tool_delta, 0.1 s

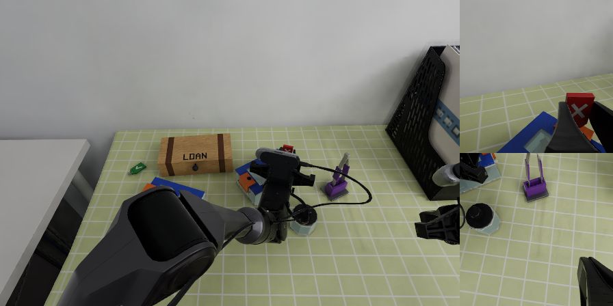R 320 402 210, -6 82 56, 99 0 11, 0. L 125 476 428, 32 12 94, 95 -1 -32, 23. Camera 567, -2 74 67, 100 3 0

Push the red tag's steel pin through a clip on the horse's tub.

R500500500 L493500500499499500489
